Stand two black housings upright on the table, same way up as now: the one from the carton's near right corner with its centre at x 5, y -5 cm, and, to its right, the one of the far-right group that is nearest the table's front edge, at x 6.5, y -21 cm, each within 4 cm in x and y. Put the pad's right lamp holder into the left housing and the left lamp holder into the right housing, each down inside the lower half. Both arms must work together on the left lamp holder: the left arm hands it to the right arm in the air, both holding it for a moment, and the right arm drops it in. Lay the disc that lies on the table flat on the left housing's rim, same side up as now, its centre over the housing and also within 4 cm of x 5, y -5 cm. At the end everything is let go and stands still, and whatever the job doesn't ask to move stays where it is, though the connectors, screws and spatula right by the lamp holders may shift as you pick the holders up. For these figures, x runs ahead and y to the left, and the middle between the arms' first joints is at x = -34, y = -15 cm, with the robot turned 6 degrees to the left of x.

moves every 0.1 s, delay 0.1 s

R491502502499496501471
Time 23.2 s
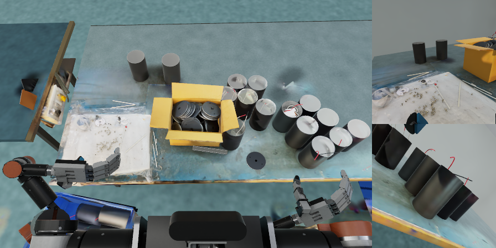C561 R628764324500535594400498501142e629780239 L389760353501534594595470510144e358767290

R482504505498492501471
R467508509497485502500
R454510513496479504500e492497484
R450511517495479504500e493498489
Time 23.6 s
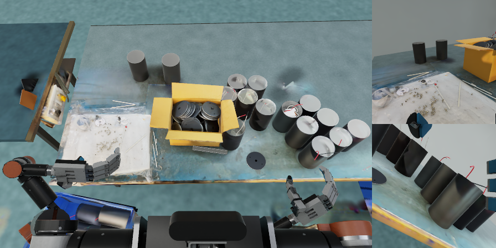C561 R616766328481538591402494482109e629780238 L389760353501534594595470510144e358767290

R452512520495479504500
R453508528496479504500
R456507532496481503500
R460505538497482503500
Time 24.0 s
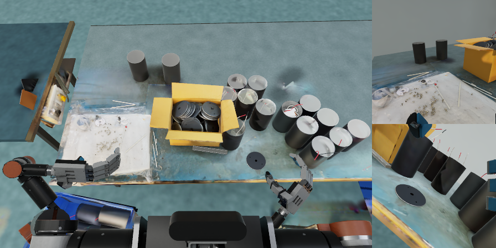C561 R595771339451542576413486452110e628780240 L389760353501534594595470510144e358767290

R465504543497484503500
R469502546497486503500
R472501548498487502500
R475500548499488502500
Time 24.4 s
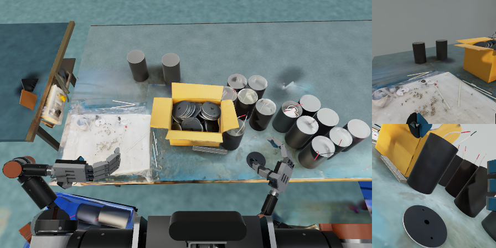C561 R577773361430543557431478431110e628781255 L389760353501534594595470510144e358767290

R476499547498489502500
R483499535499493501500
R490498522500496501500
R495499511
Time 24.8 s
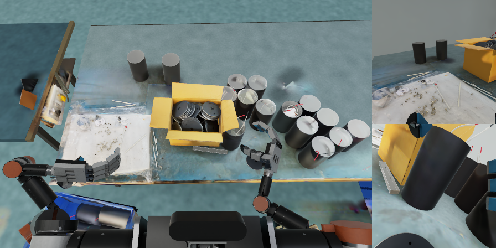C561 R570773376423542548440475424110e627781267 L389760353501534594595470510144e358767290

R499499502
hold
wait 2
R495504502
R490507504
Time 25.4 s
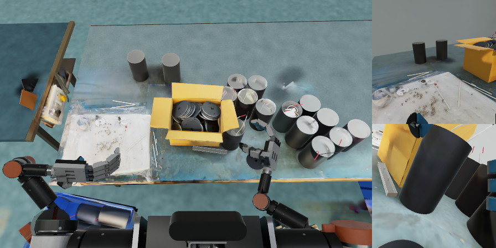C561 R568774378422542547440475424110e625780270 L389760353501534594595470510144e358767290

R482511507
R475515510
R473514511
R474513511
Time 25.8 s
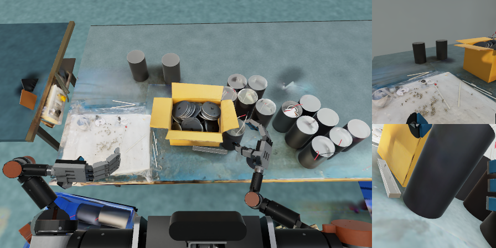C561 R559780382422542547440475424110e617779274 L389760353501534594595470510144e358767290

R481509507
R488505505
R495502503e498497507
Re503499505
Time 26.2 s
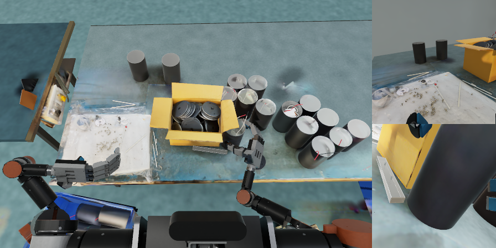C561 R554783384422542547440475424110e611777277 L389760353501534594595470510144e358767290

hold
hold
hold
R500500500500500500469
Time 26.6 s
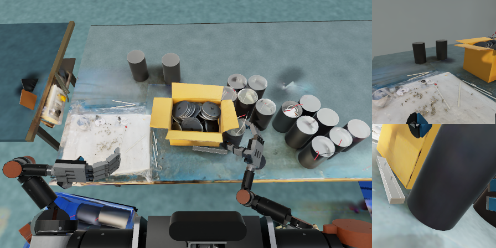C561 R553783384422542547441475424110e611777278 L389760353501534594595470510144e358767290

R500500500500500500469
hold
hold
hold
